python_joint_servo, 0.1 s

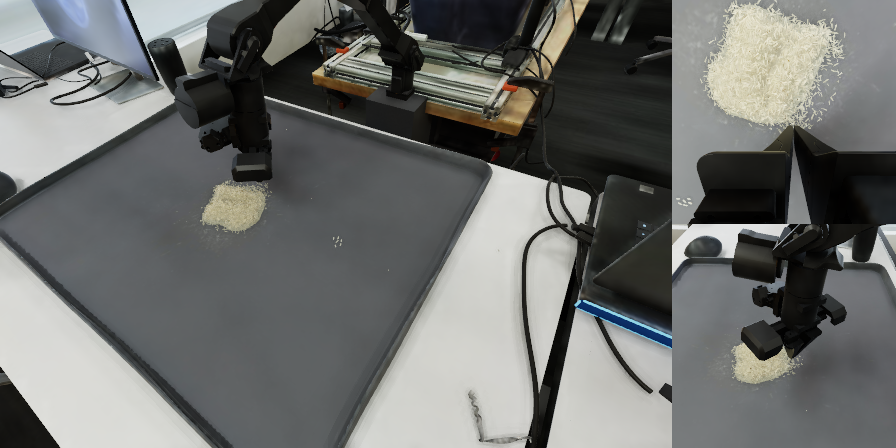R joints -6 135 118 -66 2 41, 482 -58 44, 11 -6 -99, -73 -68 -4, 0. Camera 791 367 457, -51 -42 -75, -56 82 -7
arm.servo_j([-0.106, 2.360, 2.055, -1.153, 0.043, 0.719])
arm.gripper.move(0.000)

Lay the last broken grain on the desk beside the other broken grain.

arm.servo_j([0.148, 2.393, 2.118, -1.147, 0.044, 0.544])
